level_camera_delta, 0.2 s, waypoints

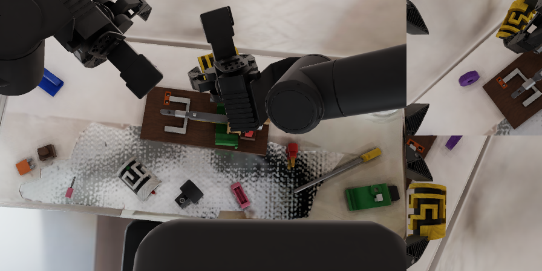R 35 776 309, -12 84 52, 96 -4 28, 79. L -145 682 328, 5 94 33, -73 26 -63, 98. Camera 855, 0 98 21, 100 0 0

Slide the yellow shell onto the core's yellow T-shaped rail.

R503478498510484494458 L500500500500501500499
